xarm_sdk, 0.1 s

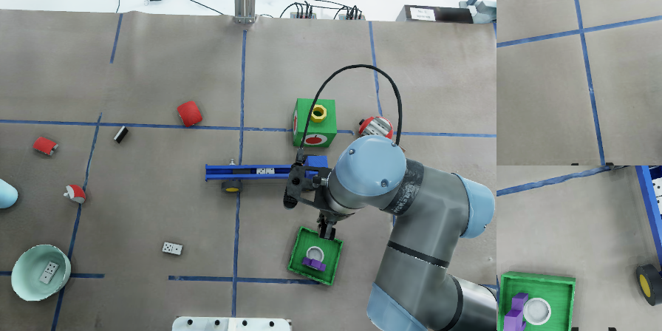R 343 -191 118, 0 -3 -100, 97 -22 1, 29. L 417 822 226, -4 3 -100, -15 -99 -2, 26. Camera 195 -22 807, 35 0 -94, 2 -100 1
right.set_servo_cartesian([342.5, -190.8, 118.5, 179.5, 1.7, 77.0])
right.set_gripper_position(284)
left.set_servo_cartesian([417.4, 822.0, 225.8, -178.8, 2.5, -8.4])
left.set_gripper_position(256)

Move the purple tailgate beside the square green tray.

right.set_servo_cartesian([242.2, -199.9, 102.0, 179.9, 0.2, 71.6])
right.set_gripper_position(282)
left.set_gripper_position(257)
